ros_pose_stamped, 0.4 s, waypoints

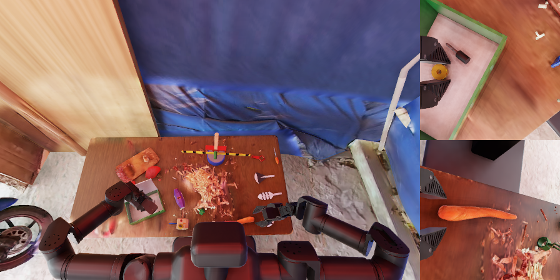R 204 -225 55, -8 49 -87, 99 16 0, 44. L 282 375 19, 0 0 -100, -77 64 0, 24. Camera 64 8 1268, 45 1 -90, -1 -100 -1
right_pose: {position: {x: 0.2041, y: -0.2253, z: 0.0554}, orientation: {x: -0.625, y: -0.737, z: -0.167, w: 0.197}}
right_gripper: {position: 0.0445}
left_pose: {position: {x: 0.2821, y: 0.3745, z: 0.0186}, orientation: {x: -0.425, y: 0.905, z: 0.002, w: 0.001}}
left_gripper: {position: 0.0241}

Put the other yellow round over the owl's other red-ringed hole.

right_pose: {position: {x: 0.2041, y: -0.2252, z: 0.0554}, orientation: {x: -0.625, y: -0.737, z: -0.166, w: 0.198}}
right_gripper: {position: 0.0454}
left_pose: {position: {x: 0.2828, y: 0.3703, z: 0.0707}, orientation: {x: -0.415, y: 0.910, z: -0.002, w: 0.003}}
left_gripper: {position: 0.0000}
